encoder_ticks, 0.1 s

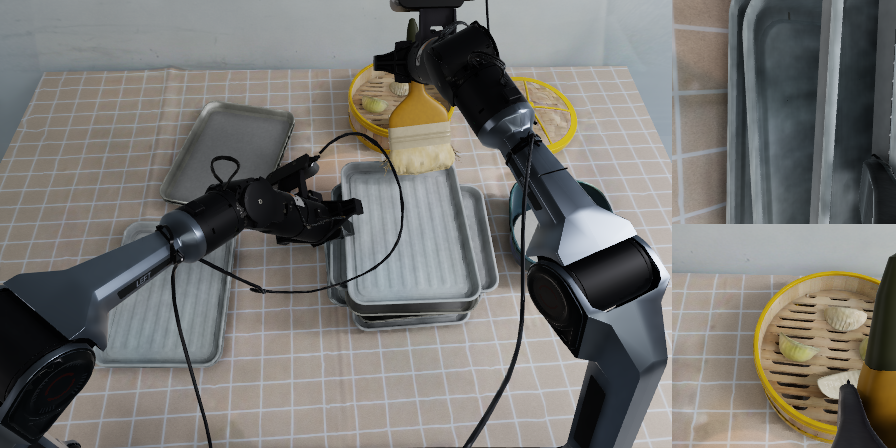R joints 23 118 -120 -19 50 26, 553 -134 259, 76 4 -65, 4 -100 -1, 31. L joints -34 103 -73 -35 32 -16, 343 -22 115, 27 -57 -77, 2 -80 60, 6. Camera -3 -2 727, 50 -1 -86, -2 -100 0
2308,3390,682,1828,2614,2343,31,1663,3220,1220,1647,2414,1867,6

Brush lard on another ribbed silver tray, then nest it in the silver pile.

2332,3427,679,1790,2602,2392,0,1666,3222,1216,1647,2416,1868,0
